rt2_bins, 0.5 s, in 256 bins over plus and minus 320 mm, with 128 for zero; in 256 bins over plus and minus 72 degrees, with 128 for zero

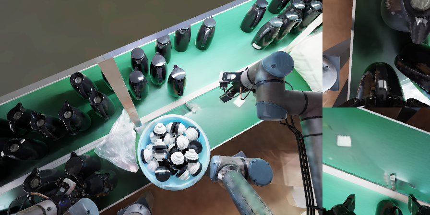R 377 -320 313, 21 2 -98, -41 91 -7, 87. L 220 436 211, 7 -34 -94, 97 23 -1, 19. Camera 191 90 1016, 31 -13 -94, -39 -92 0

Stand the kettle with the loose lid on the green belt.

0 131 123 127 128 129 130 0 136 84 166 128 128 134 254
